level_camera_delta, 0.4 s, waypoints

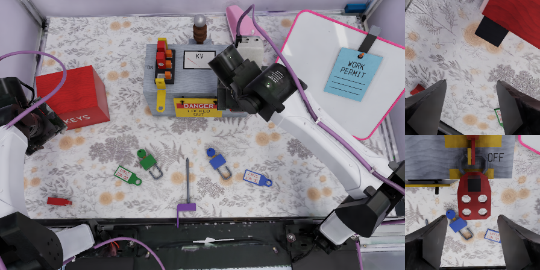R 90 674 311, 1 84 54, 100 0 0, 61. L -407 760 241, -29 91 28, 73 2 68, 57. Camera 893, 0 95 31, 100 0 0

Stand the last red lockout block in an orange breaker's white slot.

R500500500500500500501 L488530397475458464501
